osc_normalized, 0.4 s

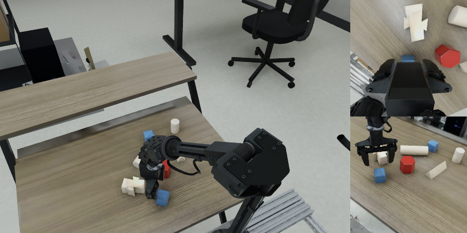R 222 72 64, 1 0 -100, 78 -62 0, 56. Camera -143 193 668, 66 -32 -68, -42 -91 1

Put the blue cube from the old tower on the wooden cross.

[-0.064, -0.057, -0.227, -0.019, 0.031, 0.004, -1.00]
